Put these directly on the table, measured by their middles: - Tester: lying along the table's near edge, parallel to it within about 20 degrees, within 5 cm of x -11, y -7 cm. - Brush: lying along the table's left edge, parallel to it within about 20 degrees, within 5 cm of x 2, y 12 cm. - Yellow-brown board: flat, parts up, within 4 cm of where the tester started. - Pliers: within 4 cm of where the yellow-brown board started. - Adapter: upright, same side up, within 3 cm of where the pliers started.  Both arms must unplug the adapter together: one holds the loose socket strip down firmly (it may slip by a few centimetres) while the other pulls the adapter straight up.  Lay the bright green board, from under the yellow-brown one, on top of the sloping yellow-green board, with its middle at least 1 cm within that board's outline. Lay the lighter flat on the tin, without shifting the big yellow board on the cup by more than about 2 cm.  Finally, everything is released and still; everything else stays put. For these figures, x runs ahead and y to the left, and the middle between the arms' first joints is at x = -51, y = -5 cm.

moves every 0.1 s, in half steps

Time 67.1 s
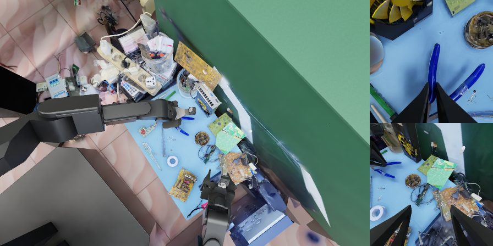C580 R526698239517564575597500478061e479676136 L490725294534594502507500400011e400655286

L506516523
L519512506
L516514505
L510508511
L508502516506500500490
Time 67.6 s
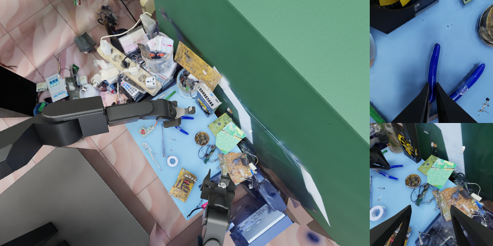C580 R526698239517564575597500478061e479676136 L490731295535594501508498400011e403655284

L510500511
L511502507
L510504505
L506504504505502502514
L500504506504500505514
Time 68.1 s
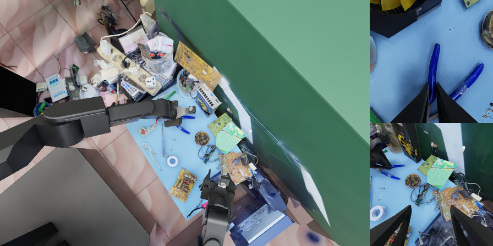C580 R526698239517564575597500478061e479676136 L492732295536593501507498400017e405654283

L500504506504500505512
L498504511
L498504513
L498504513
L496504512
L496498508
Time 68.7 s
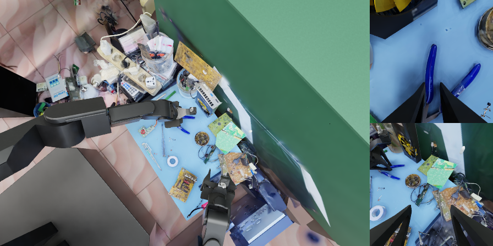C580 R526698239517564575597500478061e479676136 L492732295536593501506498400023e405654283

L499490504
L505488496
L504492499
L501498504
L498500507
